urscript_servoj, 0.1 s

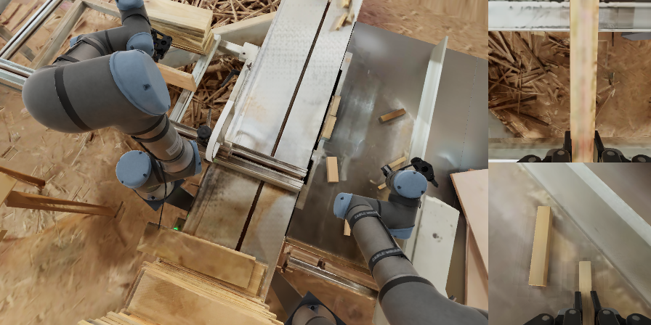R joints -61 -112 -122 -18 72 45, 595 -306 26, 40 -14 -91, -34 -94 -1, 11. L joints -33 -92 -123 -53 95 127, 339 696 102, -5 8 -100, -94 -34 1, 21. Camera 73 -10 996, 21 18 -96, 65 -76 0
servoj([-1.0642, -1.9499, -2.1367, -0.3225, 1.2522, 0.7928]) # right
rq_move(222) # right
servoj([-0.5837, -1.6019, -2.1468, -0.9172, 1.6581, 2.2080]) # left
rq_move(194) # left

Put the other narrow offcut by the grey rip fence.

rq_move(151) # right
servoj([-0.5848, -1.5967, -2.1459, -0.9165, 1.6614, 2.2071]) # left
rq_move(116) # left
